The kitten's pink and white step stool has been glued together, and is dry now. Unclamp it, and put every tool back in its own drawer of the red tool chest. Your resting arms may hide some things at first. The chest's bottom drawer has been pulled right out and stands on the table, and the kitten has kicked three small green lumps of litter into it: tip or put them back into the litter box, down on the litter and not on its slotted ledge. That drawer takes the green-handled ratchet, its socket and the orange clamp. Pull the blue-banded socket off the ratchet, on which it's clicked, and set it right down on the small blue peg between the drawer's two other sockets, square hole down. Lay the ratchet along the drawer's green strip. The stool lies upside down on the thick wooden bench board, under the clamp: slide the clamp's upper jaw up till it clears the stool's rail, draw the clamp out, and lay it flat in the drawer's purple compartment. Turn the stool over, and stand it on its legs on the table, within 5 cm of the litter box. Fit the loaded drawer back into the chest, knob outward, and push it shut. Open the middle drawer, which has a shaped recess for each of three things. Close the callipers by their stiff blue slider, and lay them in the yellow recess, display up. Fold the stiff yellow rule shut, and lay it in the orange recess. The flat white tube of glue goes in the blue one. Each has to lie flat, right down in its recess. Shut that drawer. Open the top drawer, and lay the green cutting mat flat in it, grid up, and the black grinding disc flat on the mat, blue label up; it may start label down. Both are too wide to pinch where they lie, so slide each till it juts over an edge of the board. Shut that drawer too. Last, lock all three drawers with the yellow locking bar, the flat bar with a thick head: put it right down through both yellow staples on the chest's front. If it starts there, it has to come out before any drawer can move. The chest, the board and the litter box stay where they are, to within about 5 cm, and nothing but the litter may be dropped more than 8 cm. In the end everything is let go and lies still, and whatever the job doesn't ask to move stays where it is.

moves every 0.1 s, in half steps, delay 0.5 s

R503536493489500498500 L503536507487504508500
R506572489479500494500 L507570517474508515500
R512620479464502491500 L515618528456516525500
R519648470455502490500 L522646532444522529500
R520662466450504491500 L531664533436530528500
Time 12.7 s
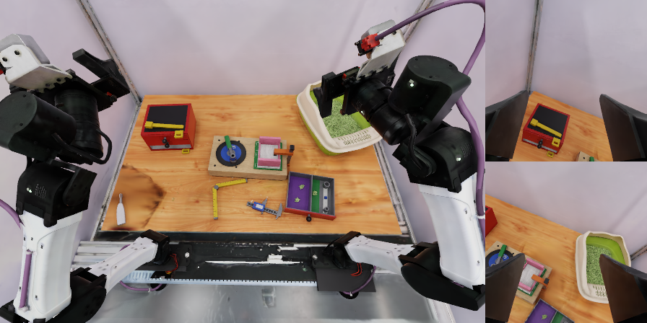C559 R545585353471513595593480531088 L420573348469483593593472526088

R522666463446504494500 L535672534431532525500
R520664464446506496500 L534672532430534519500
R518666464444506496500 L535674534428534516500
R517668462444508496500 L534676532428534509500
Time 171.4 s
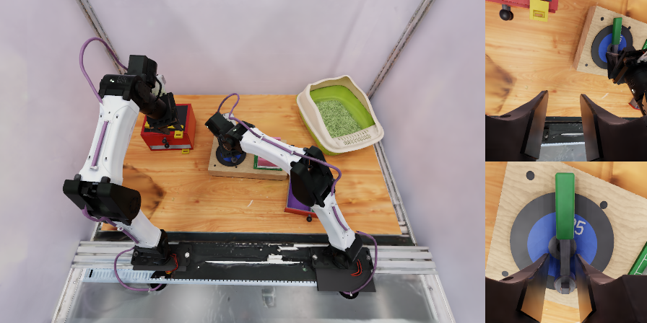C559 R480693376487585551596498526029 L438648368510591540597482518040

R500492502
R500494502
R502496502
hold
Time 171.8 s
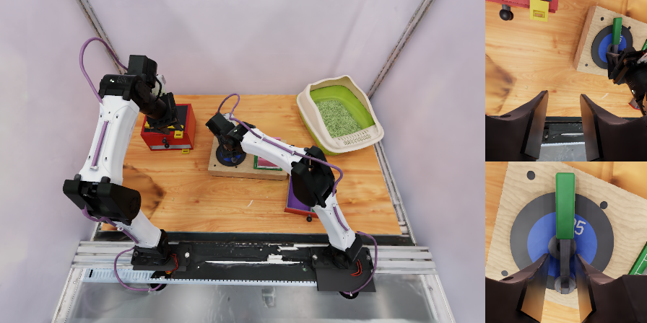C559 R480693376487585551596499527029 L438648368510591540597482518040

hold
hold
hold
hold
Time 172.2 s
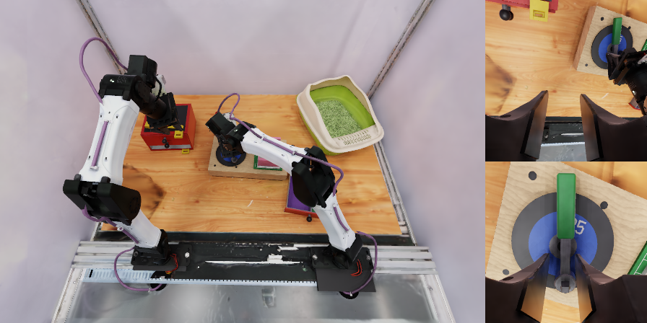C559 R480693376486585552596499527029 L438648368510591540597482518040

hold
R500502498498500500472
R500500498498500500472
R500500500500500500482
R500500500500502500490
R500500500500502500489
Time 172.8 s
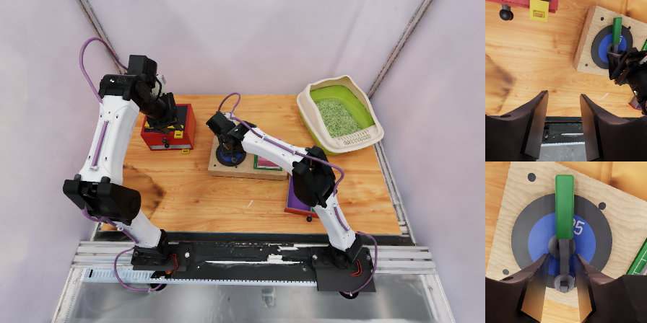C559 R480692377486584552596499527029 L438648368510591540597482518040

R500500500500502500489
R502474500
R504446497
R539434479500508500490
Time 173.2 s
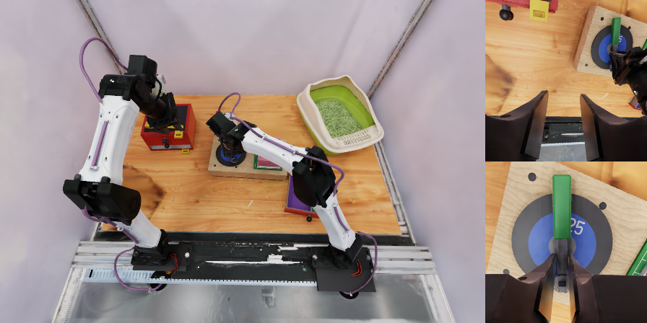C559 R480692377486585551596500527012 L438648368510591540597482518040

R571428464502514502490
R611442441500520500490
R630452433502524500490
R633456437504528499490
R627458442504528499490
R624464444506530501490
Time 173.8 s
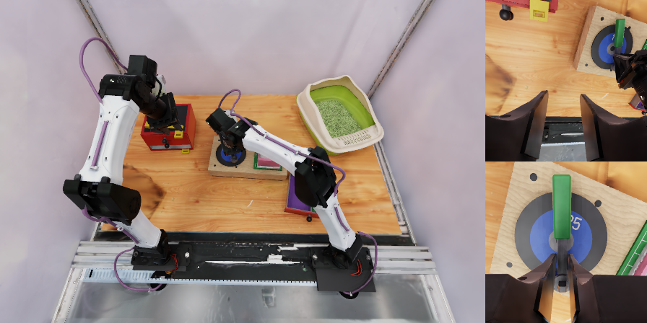C559 R484686374487585551596499526012 L438648368510591540597482518040

R629470441504530499490
R638486434501530496490
R638496432501530494490
R634530432499528494490
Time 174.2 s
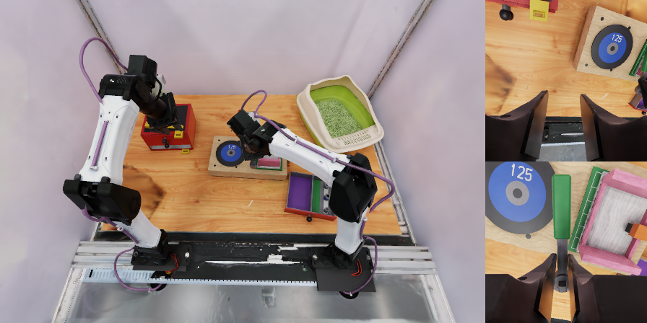C559 R504677362491585551599500517012 L438648368510591540597482518040

R630560433499528492490
R623588438497526493490
R612598448499524494490
R602596459504524497490
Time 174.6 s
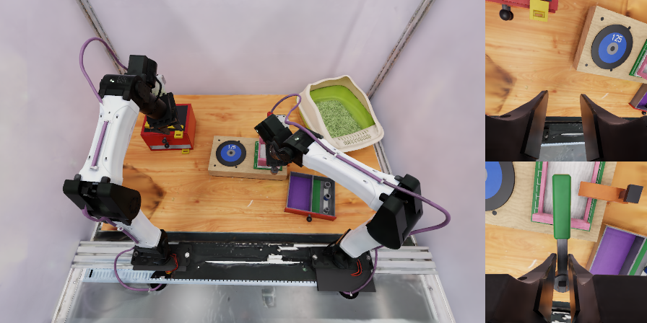C559 R527670350496584554600503503012 L438648368510591540597482518040

R599592461506522499490
R580576471506516499490
R565562478506512499490
R531538494
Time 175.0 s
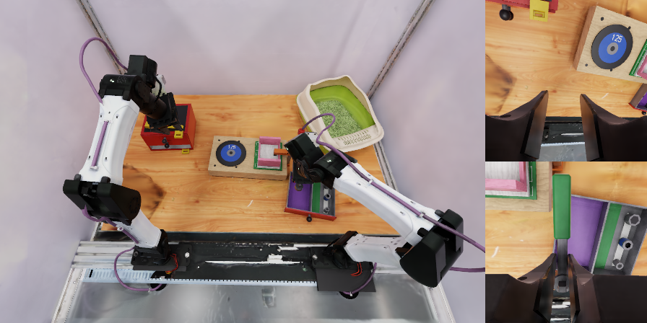C559 R546681338504586551600500492012 L438648368510591540597482518040

R509522504
R496510511
R494508511
R495510507
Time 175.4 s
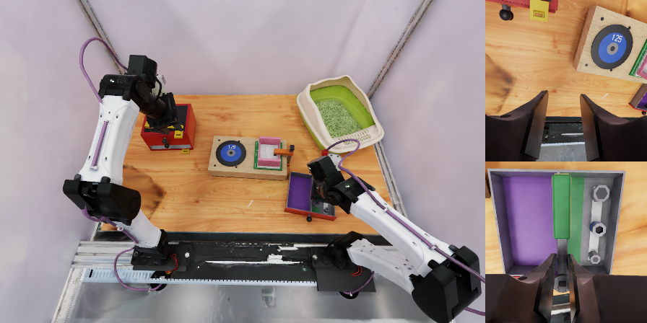C559 R562693330511585552598500479012 L438648368510591540597482518040

R497512507
R497510505
R498508502
R500506500
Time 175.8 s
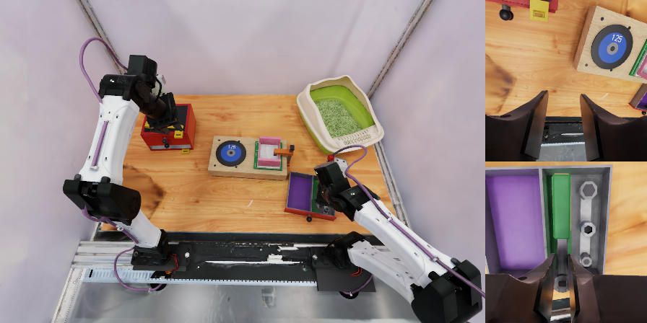C559 R563695330511584553598501478012 L438648368510591540597482518040

R500504498
hold
hold
hold
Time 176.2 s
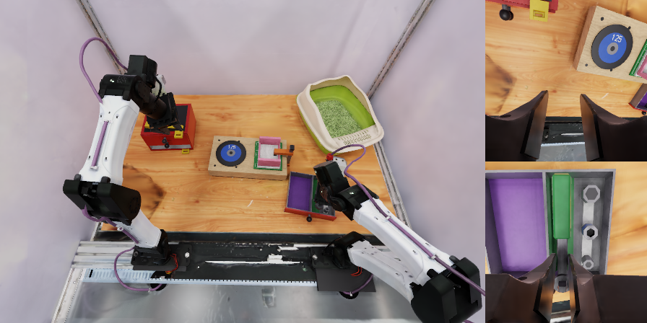C559 R563695331511584553598500479012 L438648368510591540597482518040

R500516500498500500490
R500532500496498501490
R500530500
R500532502
R499524506498500502490
R497524507
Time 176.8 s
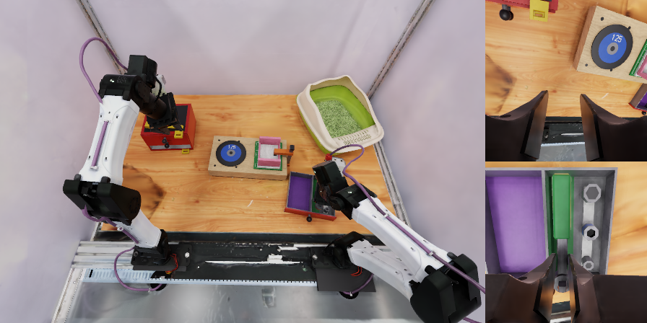C559 R563696331511584553598500479012 L438648368510591540597482518040

R499520506
R499518504500498502490
R499514506
R499516504498498500490
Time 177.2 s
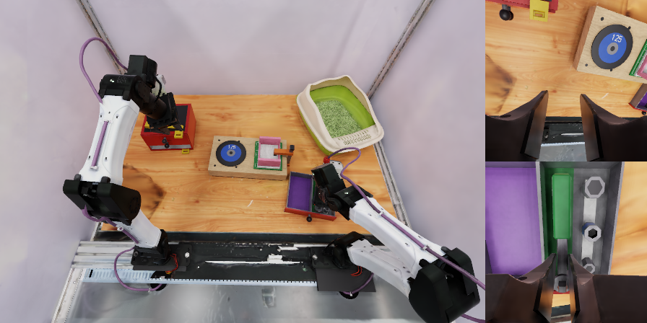C559 R563702330511586550598499480012 L438648368510591540597482518040

R499518504
R499518504
R500514502
R500506502
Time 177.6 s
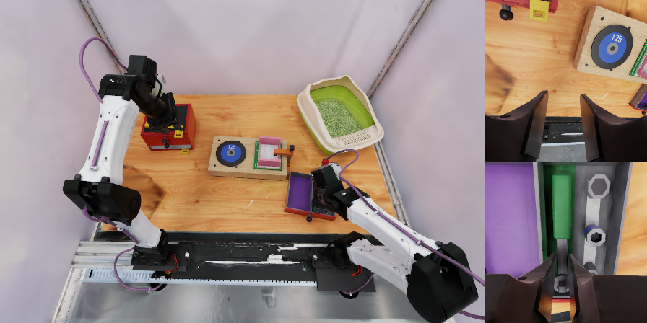C559 R563705330510586550598500481012 L438648368510591540597482518040

R502504500
R502504498
R502504498
R502504498
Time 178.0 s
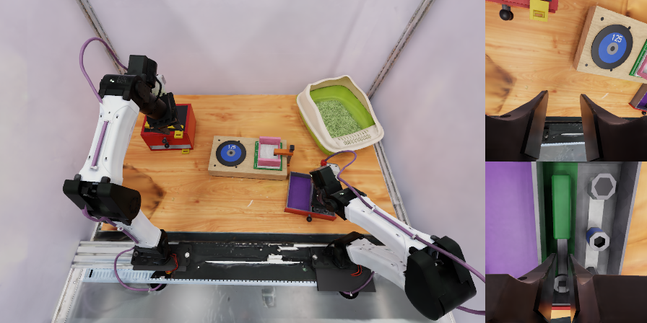C559 R563707331510587549598499481012 L438648368510591540597482518040

R502504498
R504504497
R503504495
R503504495
R501504494
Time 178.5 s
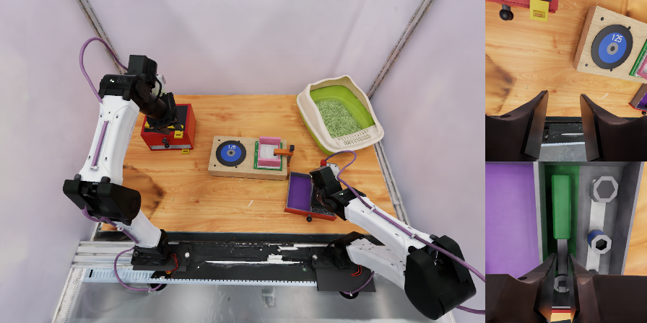C559 R562707331510586550598500481012 L438648368510591540597482518040

R501502494
R501502494
R501504494
R501502496
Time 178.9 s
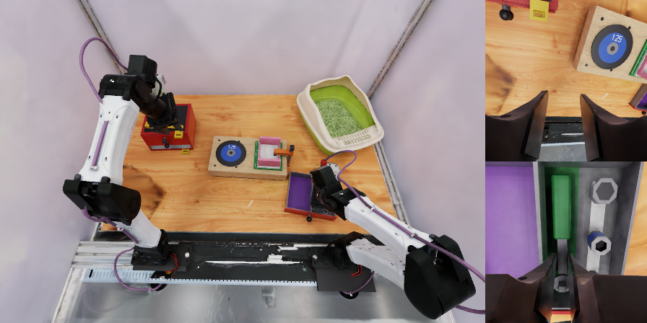C559 R563707331510586550598500481012 L438648368510591540597482518040

R501502496
R501502496
R501502496
R501502496
R501502496
R501502496
R501502496
R501502496
R501502496
R501502496
R501502496498500500514
R503502495498500500509
R501502496498500500508
R496494509
R495492515507502503500
R495492515507502503500
R495462515507500503500
R496434513507500503500
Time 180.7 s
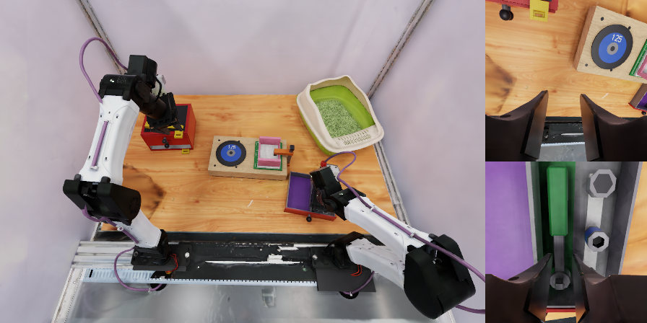C559 R563709329511588546598498481021 L438648368510591540597482518040

R488412525507500503500
R480398534509498502500
R481428530506498501512
R487458519502498498512
R480474526502498498513
R468470545504498497505
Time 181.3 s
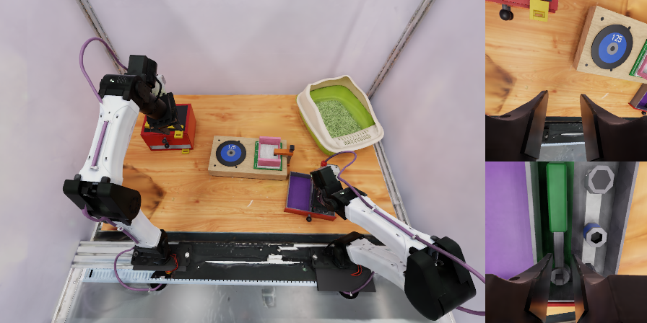C559 R563704330510587548598499481021 L438648368510591540597482518040

R462460558510498498510
R464456560514498499508
R471458554516500499516
R473458554516502501511
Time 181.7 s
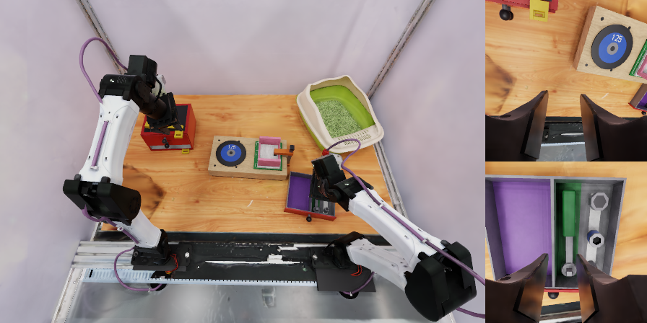C559 R561696333509587548598499482033 L438648368510591540597482518040

R467450565518502501509
R461442572520500500500
R465446565518500501516
R473452552518502501515
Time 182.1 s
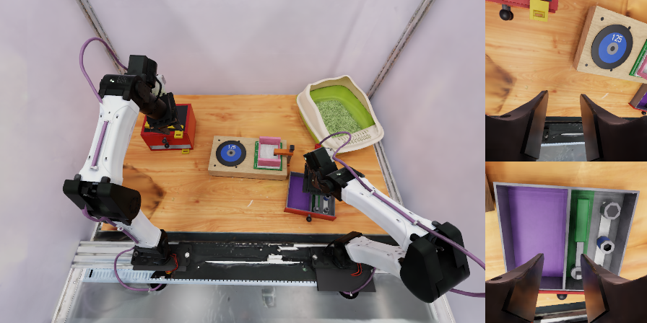C559 R556694339509588547599498485046 L438648368510591540597482518040

R472446556516502499512
R462436568518500499500
R460434570516500499510
R469444555516500499509
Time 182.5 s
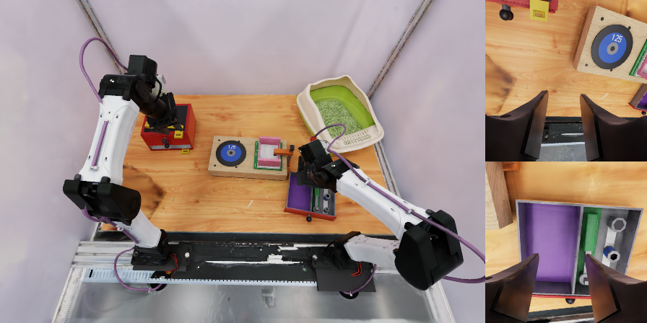C559 R552690345508586550599499487058 L438648368510591540597482518040

R479454541512502498515
R481458538509502496509
R456456571514498497506
R437456599518496497500
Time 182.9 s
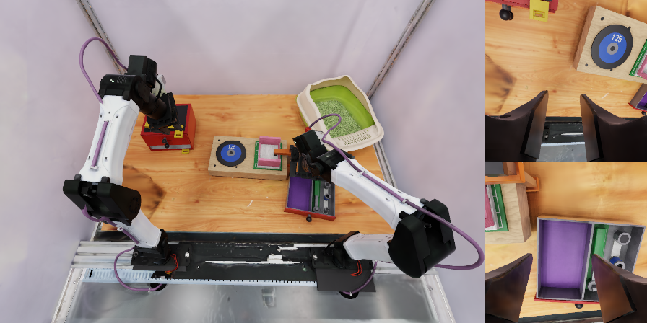C559 R547684353507584553599500488072 L438648368510591540597482518040

R430464607520496496500
R434468604520496498500
R457468573520498498500
R474466548518498501500
